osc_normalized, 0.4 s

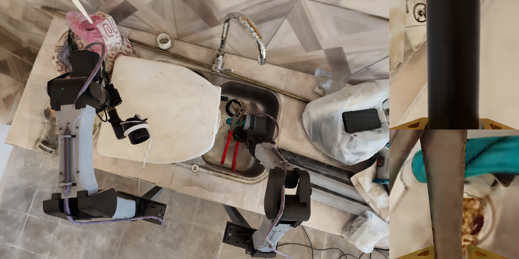R 417 -103 -96, 26 26 -93, 7 -97 -25, 14. L 356 390 206, 12 23 -96, 64 -76 -10, 27. Camera 258 67 858, 12 3 -99, 26 -97 0

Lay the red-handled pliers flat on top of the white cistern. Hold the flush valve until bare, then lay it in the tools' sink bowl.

[-0.011, -0.001, 0.000, -0.004, 0.016, 0.001, 1.00, 0.001, 0.002, -0.007, -0.010, 0.006, 0.002, 1.00]
